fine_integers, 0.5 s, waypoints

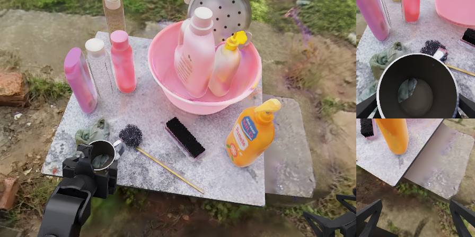R 380 -286 123, 66 24 -72, 32 -95 -2, 99. L 537 238 66, 80 -21 -56, -25 -97 1, 78. Camera 303 108 690, 49 -11 -86, -8 -99 8
38048,-28575,12275,-27521,-4404,-11124,9923,53685,23801,6613,26436,-3346,14093,7758

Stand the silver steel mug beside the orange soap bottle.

37616,-30133,13816,-27621,-4941,-10673,9923,51984,14669,10633,25102,-5771,13706,6196
